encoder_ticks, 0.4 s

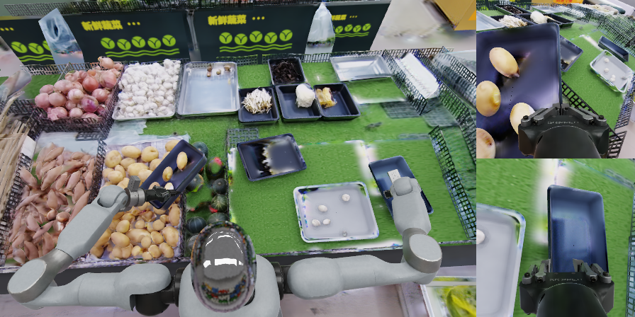R joints 34 6 -95 64 54 -37 -21, 422 -807 94, 34 -35 -87, 9 -91 40, 43. L joints 27 -1 26 -109 -77 28 36, 439 220 207, 35 -71 -61, -74 -61 29, 3. Camera -128 -30 1363, 53 -2 -85, -6 -100 -1
2432,2111,965,2778,2659,1624,1809,43,2358,2042,2343,810,1171,2372,2453,3

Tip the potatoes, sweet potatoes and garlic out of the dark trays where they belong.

2432,2111,965,2778,2659,1624,1809,44,2348,2009,2331,919,1047,2368,2518,0
